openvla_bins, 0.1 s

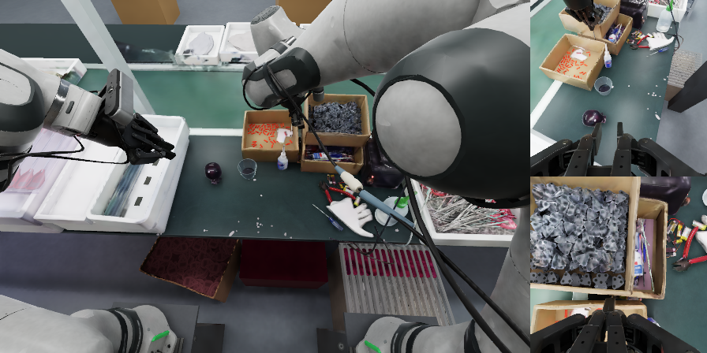R 118 -169 773, 35 50 80, -3 85 -52, 2. L -232 -61 560, 56 28 78, 30 81 -51, 25. Camera 702, -2 -52 -85

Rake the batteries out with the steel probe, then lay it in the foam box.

128 129 127 128 128 128 0 128 128 128 128 128 128 71
